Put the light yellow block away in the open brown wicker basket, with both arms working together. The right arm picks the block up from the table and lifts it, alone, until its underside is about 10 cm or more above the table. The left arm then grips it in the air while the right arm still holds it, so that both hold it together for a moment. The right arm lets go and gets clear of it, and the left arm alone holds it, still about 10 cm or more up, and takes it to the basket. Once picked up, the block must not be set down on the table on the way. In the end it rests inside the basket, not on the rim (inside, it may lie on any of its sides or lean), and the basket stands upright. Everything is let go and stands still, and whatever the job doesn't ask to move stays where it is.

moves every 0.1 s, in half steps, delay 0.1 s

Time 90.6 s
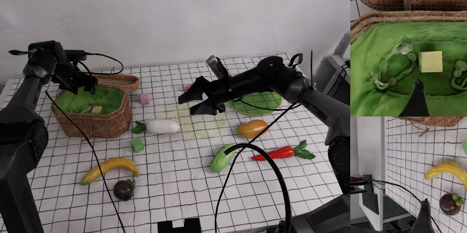C549 R500617357415553505553584509057 L414639397504593536600500491057

hold
hold
hold
hold
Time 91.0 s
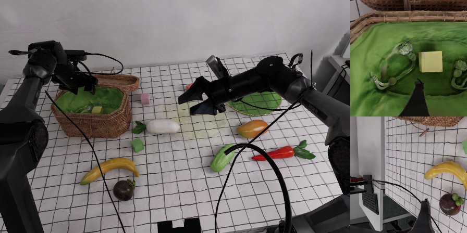C549 R500617357415553505553584509057 L414639397504593536600500491057

done
